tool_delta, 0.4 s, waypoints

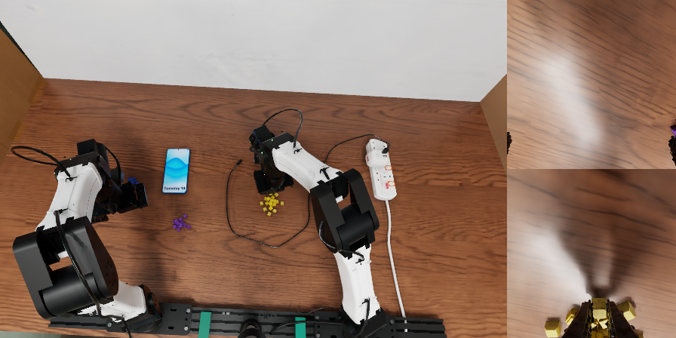R 71 866 372, 0 100 -2, 97 0 24, 7. L -326 798 278, 1 100 -1, 94 0 34, 94. Camera 884, 2 89 46, 100 -2 0

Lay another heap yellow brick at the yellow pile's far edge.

R501500506500500498495 L500500500500500500501
